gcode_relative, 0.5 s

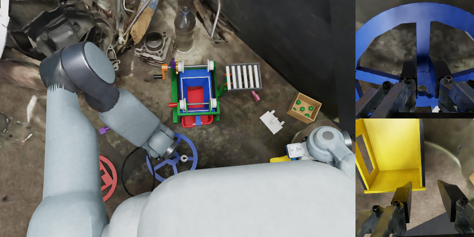R 169 -436 134, 1 -26 -97, 100 3 0, 34. L 229 93 51, 0 -1 -100, 72 -70 0, 14. Camera 104 48 1194, 22 -2 -98, -9 -100 0

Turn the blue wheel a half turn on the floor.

T1 G91 G1 X0.0 Y0.0 Z0.0 A0.0 B0.0 C0.0 S35.0
T2 G91 G1 X11.2 Y-11.3 Z-3.2 A0.1 B-0.1 C-16.8 S0.0
